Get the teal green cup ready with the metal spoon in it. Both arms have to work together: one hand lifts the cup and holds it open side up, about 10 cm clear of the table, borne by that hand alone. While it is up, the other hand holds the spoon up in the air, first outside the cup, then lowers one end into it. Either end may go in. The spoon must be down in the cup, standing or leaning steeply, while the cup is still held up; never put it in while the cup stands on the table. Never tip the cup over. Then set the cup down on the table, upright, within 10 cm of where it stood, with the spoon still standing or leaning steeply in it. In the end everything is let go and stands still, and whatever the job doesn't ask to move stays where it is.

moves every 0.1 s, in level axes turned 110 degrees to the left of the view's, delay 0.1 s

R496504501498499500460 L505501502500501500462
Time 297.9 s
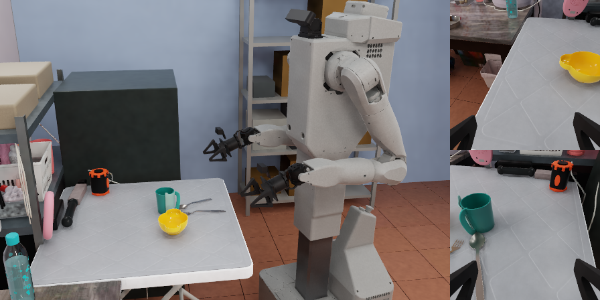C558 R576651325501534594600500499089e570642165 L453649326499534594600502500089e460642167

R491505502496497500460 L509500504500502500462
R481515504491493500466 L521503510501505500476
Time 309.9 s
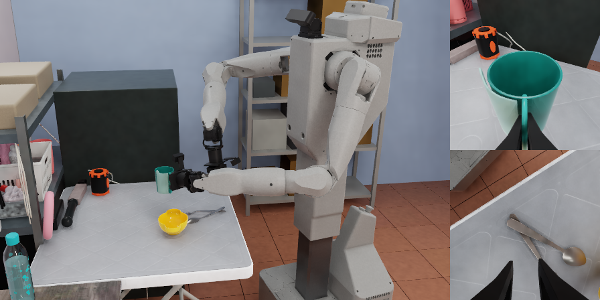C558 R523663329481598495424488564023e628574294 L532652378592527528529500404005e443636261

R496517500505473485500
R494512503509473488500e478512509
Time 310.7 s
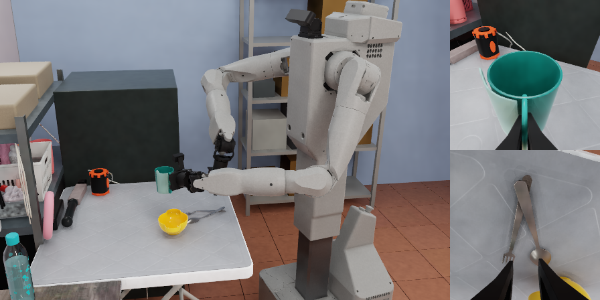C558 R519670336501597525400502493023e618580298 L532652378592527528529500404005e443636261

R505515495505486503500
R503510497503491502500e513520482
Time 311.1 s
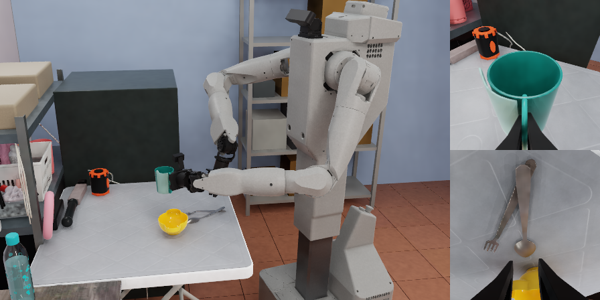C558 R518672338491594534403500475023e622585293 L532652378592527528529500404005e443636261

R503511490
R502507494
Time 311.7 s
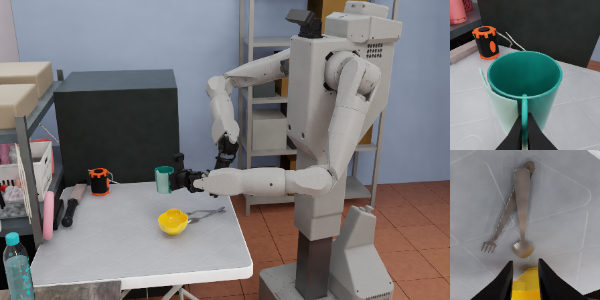C558 R519674336490594533403499474023e624589290 L532652378592527528529500404005e443636261

hold
R499504502
R499508505
R498517513e493525490
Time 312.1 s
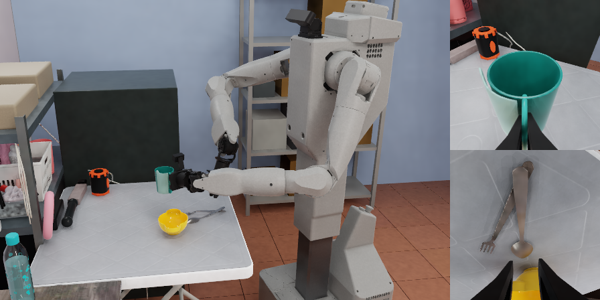C558 R519674336490594533403499474023e623589290 L532652378592527528529500404005e443636261

R496525518e488534487
R496536513e485538485
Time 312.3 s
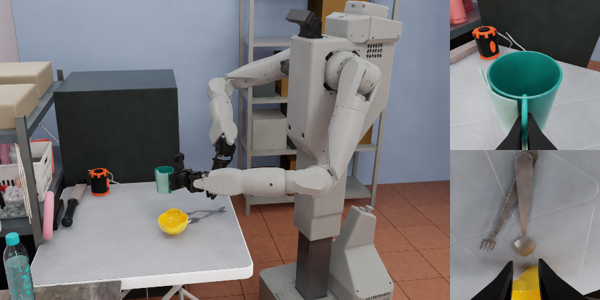C558 R517676343489593535403498474023e621594288 L532652378592527528529500404005e443636261

R498541505
R498533498
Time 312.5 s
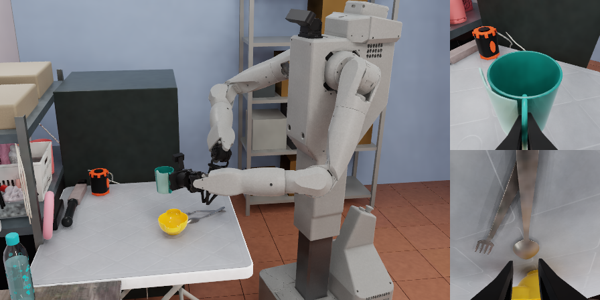C558 R518685344490594533403499475023e619600286 L532652378592527528529500404005e443636261

R497521500e491524487
R497511503e494523485
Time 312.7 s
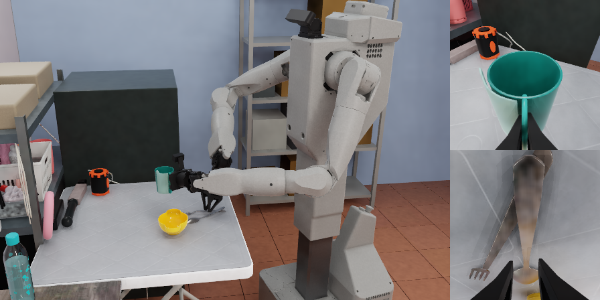C558 R517689344490594533404499474023e617603285 L532652378592527528529500404005e443636261

R499512500
R502518492
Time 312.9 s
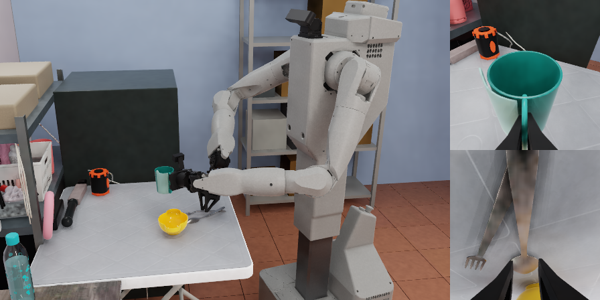C558 R517689346489593534403498475023e617606283 L532652378592527528529500404005e443636261

R501513495
R499505500e497511492
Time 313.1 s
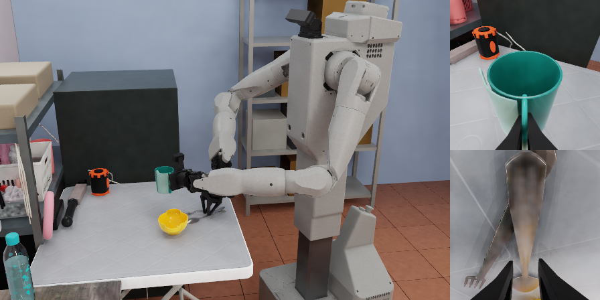C558 R517693343490594532403499474023e616608282 L532652378592527528529500404005e443636261

R499502501e497511492
R499503499500501500477
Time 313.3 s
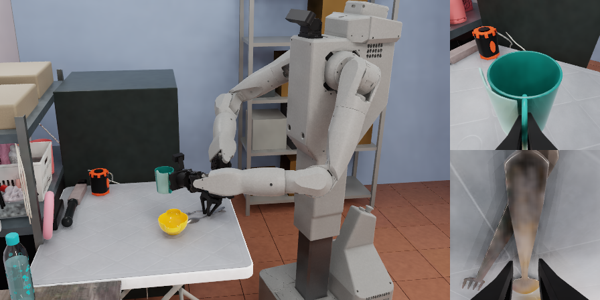C558 R517693345489594533403498474023e616609281 L532652378592527528529500404005e443636261

R501506495500500499477
R501503497500500499491
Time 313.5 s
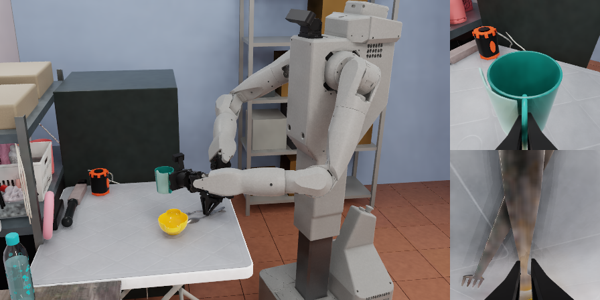C558 R517693344489594533403498475005e616610280 L532652378592527528529500404005e443636261

R500501500
hold
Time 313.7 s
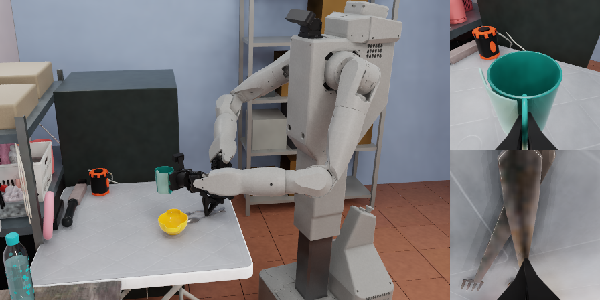C558 R517694344489594533403498474000e616610280 L532652378592527528529500404005e443636261

hold
hold
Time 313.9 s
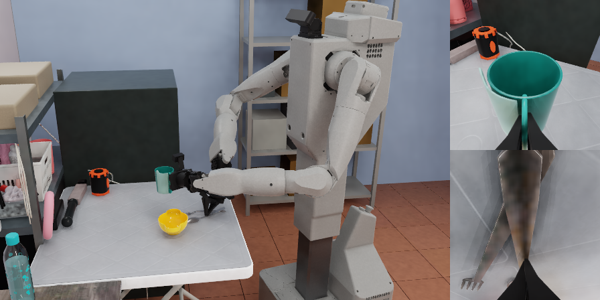C558 R517694344490594533403498474000e616610280 L532652378592527528529500404005e443636261

hold
hold
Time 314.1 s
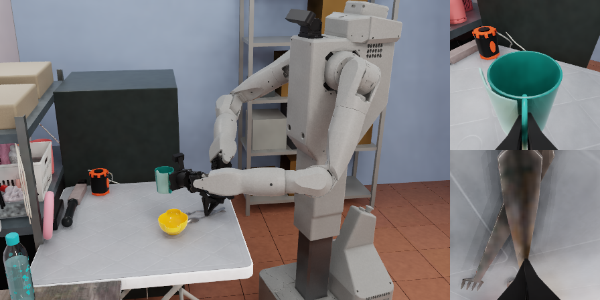C558 R517694344490594533403499474000e616610280 L532652378592527528529500404005e443636261

hold
R500500500500500500524
R501500500500500500524
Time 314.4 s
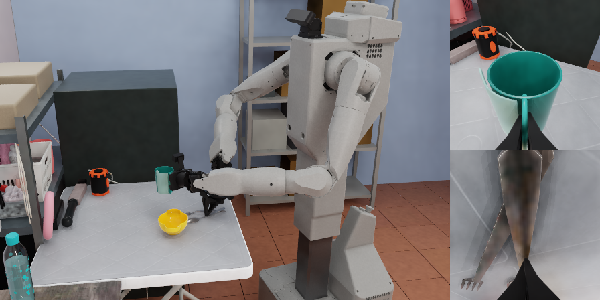C558 R517694344490594533403499475003e616610280 L532652378592527528529500404005e443636261

R500500500500500500518
hold
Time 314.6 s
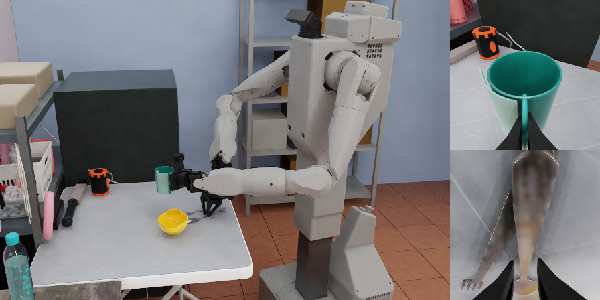C558 R517694344490594533403499475023e616610280 L532652378592527528529500404005e443636261

hold
hold
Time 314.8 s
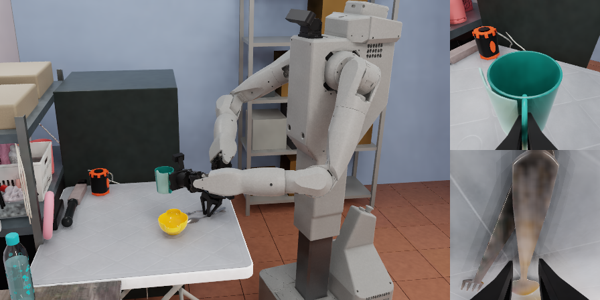C558 R517694344490594533403499475023e615611280 L532652378592527528529500404005e443636261

hold
R500501501
R501503501
R500503500
R500503499
